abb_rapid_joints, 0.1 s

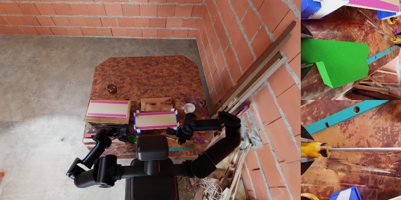R joints -97 -59 121 -135 -94 68 -19, 246 -238 56, 0 0 -100, 94 -35 0, 25. L joints 7 48 -19 -117 2 12 -73, 280 138 36, -16 -74 -65, -98 20 1, 40. Camera -90 4 1328, 49 -1 -87, -4 -100 -1
T_ROB_R: MoveAbsJ [-96.8,-58.8,120.6,-134.6,-93.8,68.0,-19.3], vmax, fine, tool0;
T_ROB_R: g_MoveTo 24.5;
T_ROB_L: MoveAbsJ [7.1,48.4,-19.4,-116.9,1.8,12.2,-73.1], vmax, fine, tool0;
T_ROB_L: g_MoveTo 40.0;

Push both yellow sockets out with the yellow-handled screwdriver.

T_ROB_R: g_MoveTo 0.0;
T_ROB_L: MoveAbsJ [7.0,47.9,-20.0,-115.9,1.5,11.2,-72.8], vmax, fine, tool0;
T_ROB_L: g_MoveTo 0.0;
